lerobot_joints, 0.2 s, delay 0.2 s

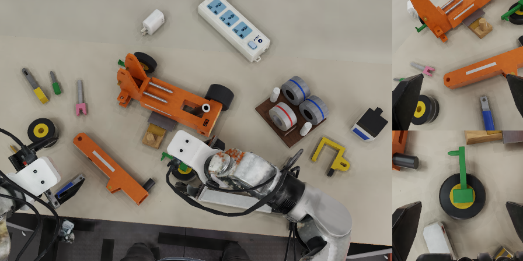R joints -68 -29 56 -2 65 68 2, 277 37 47, 19 47 -86, 93 -36 1, 82. L joints 21 52 43 -29 -17 29 -64, 233 252 131, 70 -43 -58, -68 -64 -35, 82. Camera 60 -6 935, 32 5 -95, 15 -99 0
{"right_j1.pos": -68.5, "right_j2.pos": -28.8, "right_j3.pos": 55.6, "right_j4.pos": -2.0, "right_j5.pos": 64.6, "right_j6.pos": 68.1, "right_j7.pos": 2.4, "right_grip.pos": 100, "left_j1.pos": 20.7, "left_j2.pos": 51.6, "left_j3.pos": 42.9, "left_j4.pos": -28.9, "left_j5.pos": -17.4, "left_j6.pos": 28.7, "left_j7.pos": -64.4, "left_grip.pos": 100}

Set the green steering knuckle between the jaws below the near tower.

{"right_j1.pos": -66.6, "right_j2.pos": -25.8, "right_j3.pos": 59.7, "right_j4.pos": 3.0, "right_j5.pos": 59.3, "right_j6.pos": 62.3, "right_j7.pos": 4.9, "right_grip.pos": 100, "left_j1.pos": 20.7, "left_j2.pos": 51.6, "left_j3.pos": 42.9, "left_j4.pos": -28.9, "left_j5.pos": -17.4, "left_j6.pos": 28.7, "left_j7.pos": -64.4, "left_grip.pos": 100}
